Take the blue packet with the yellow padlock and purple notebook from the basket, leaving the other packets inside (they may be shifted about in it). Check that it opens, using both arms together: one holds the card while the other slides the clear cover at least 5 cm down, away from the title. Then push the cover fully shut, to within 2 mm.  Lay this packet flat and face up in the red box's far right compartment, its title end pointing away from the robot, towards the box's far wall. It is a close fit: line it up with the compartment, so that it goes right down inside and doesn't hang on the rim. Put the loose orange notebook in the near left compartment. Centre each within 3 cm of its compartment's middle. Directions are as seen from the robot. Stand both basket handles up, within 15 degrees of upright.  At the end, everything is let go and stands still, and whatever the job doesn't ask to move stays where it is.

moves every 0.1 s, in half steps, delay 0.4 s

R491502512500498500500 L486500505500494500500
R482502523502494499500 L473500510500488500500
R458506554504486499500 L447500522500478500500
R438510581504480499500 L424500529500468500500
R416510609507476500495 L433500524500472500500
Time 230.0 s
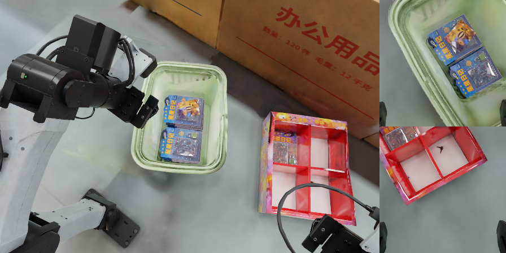C570 R571625239528590533580497440098 L473626314527590534580498440098

R408510625509474498495 L452500516500480500500
R405516637509476498495 L476500508500490500500
R407518640510476497500 L488500504
R408514645513476498500 L496500501
R409504646515476497500
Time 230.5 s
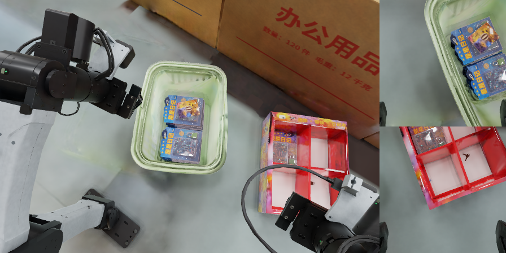C570 R559626253522589540589498455095 L462626318521590538589498454098

R407494650518476497495
R402492654519474496495
R400494651518472497495
R399498649518470497500
R402504644516470498500
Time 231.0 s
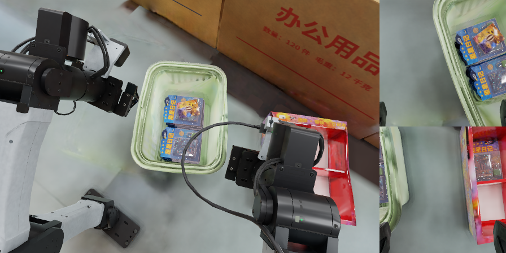C570 R537632280511589545598499478091 L461626319520590539590498457098

R402512637513468498500
R417536610504472499500
R430560587498474497500
R449590555488478497500
R458606541483480497500
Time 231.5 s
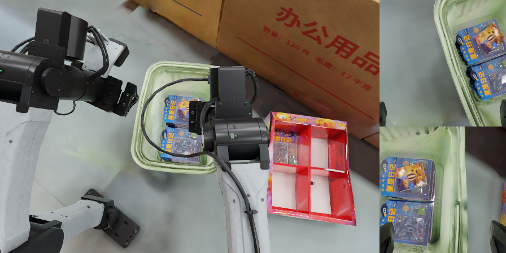C570 R517635309502585553600498498085 L460626319520590539590498457098

R465600530484484499500
R467588529487486499500
R471560524493488500500
R475540521496490501500
R481516514500492503500
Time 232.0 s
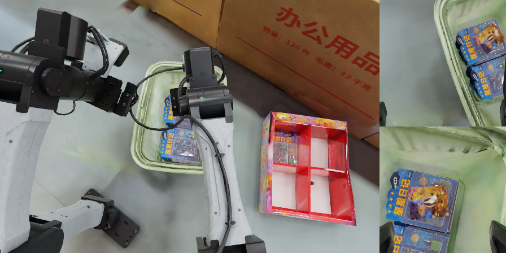C570 R507651323498588547599496511085 L460626319520590539590498457098

R484502512502494503500
R485498506501494502500
R485498506
R486500505
R487506502
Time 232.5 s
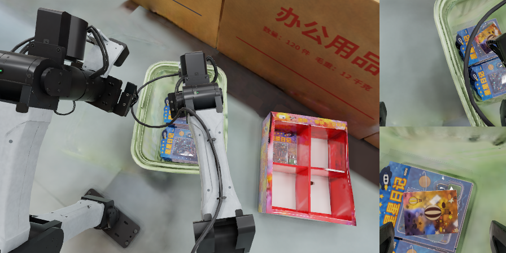C570 R505662326497591541599497516085 L460626319520590539590498457098

R487510499
R492508499
R496502498
hold
hold
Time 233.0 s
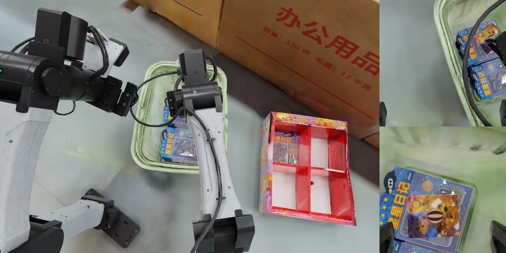C570 R504662327496590542599497517085 L460626319520590539590498457098

hold
hold
hold
R494510509504500502500
R487520519508498501500
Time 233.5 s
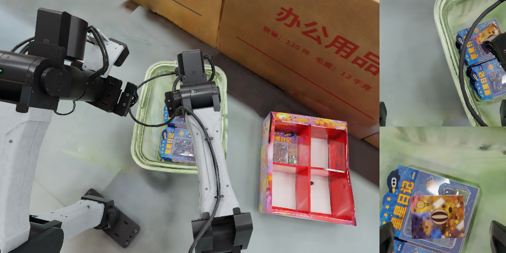C570 R503662327495591542598497518085 L460626319520590539590498457098

R489538518507496502500
R489548513506496501500
R493538508503498500500
R495522504
R496506505507500500500
R496510501
R497496500
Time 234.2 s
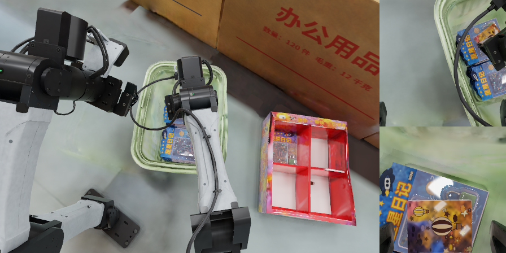C570 R502670328494591540598498519085 L460626319520590539590498457098

R498486501506500501500
R500476503507500500500
R498476501506500501500
R498476501506500501500
R498476501506500501500
